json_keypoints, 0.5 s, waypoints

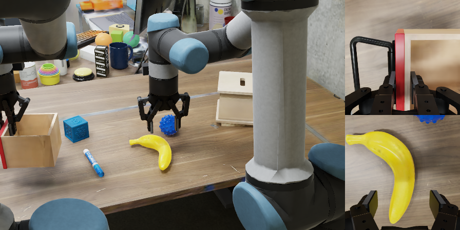R 453 -59 98, 0 0 -100, -15 -99 0, 60. L 492 334 148, 0 0 -100, -29 -96 0, 14. Camera -551 289 714, 82 -30 -48, -35 -94 0
{"right": {"points": [453.4, -58.5, 217.6, 459.2, -19.2, 97.5, 447.1, -98.2, 97.7]}, "left": {"points": [491.3, 334.2, 267.8, 486.7, 318.1, 147.7, 496.7, 350.9, 147.8]}}

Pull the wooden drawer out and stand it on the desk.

{"right": {"points": [456.4, -59.8, 185.3, 462.1, -20.5, 65.2, 449.9, -99.6, 65.4]}, "left": {"points": [490.9, 334.2, 233.5, 488.4, 324.8, 113.5, 494.4, 344.2, 113.6]}}
